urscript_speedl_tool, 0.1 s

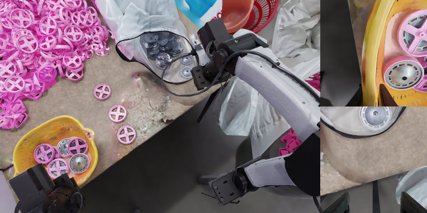R 143 581 311, -8 97 24, 94 -1 35, 52. L -258 630 -20, -16 96 24, -51 -29 81, 14. Camera 706, 0 94 35, 100 0 0

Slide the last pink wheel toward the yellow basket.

speedl(in_tool([0.000, 0.000, 0.000, 0.00, 0.00, 0.00]), a=5) # right
rq_move(122) # right
speedl(in_tool([0.000, 0.000, 0.000, 0.00, 0.00, 0.00]), a=5) # left
rq_move(161) # left
